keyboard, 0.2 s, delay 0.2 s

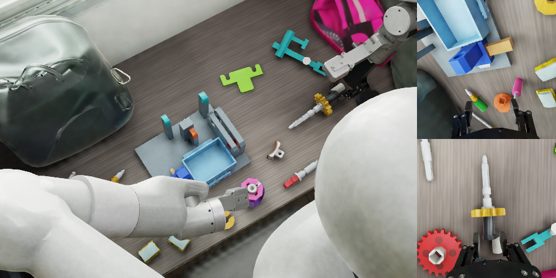R 317 1145 514, -33 92 -22, -56 -1 83, 31. L -98 1113 235, -31 90 32, 15 38 -91, 59. Camera 1220, 0 95 32, 100 0 0

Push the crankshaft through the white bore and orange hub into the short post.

L> a2 s1 e4 j1
